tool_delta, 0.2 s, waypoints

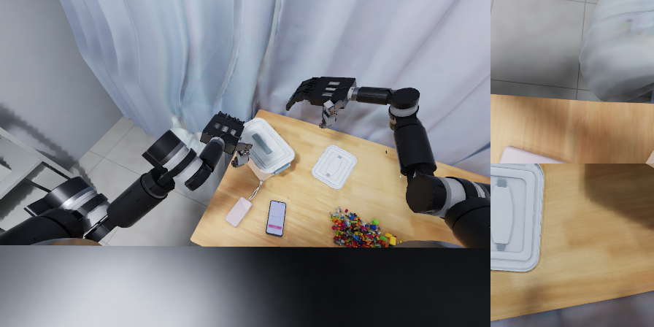R 303 672 606, -62 73 -30, 2 39 92, 117, tips -37 84 168, 70 210 227, 67 238 202, 63 257 170. L -57 667 422, 68 73 10, 55 -41 -73, 117, tips -34 -91 164, 54 -218 212, 49 -245 186, 47 -262 154. Base. Camera 1023, 0 86 50, 100 0 0

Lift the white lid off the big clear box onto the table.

R492506510t500500499i499500500m499500500r500500500 L492494510t500500500m500500500r500500500 B500500500
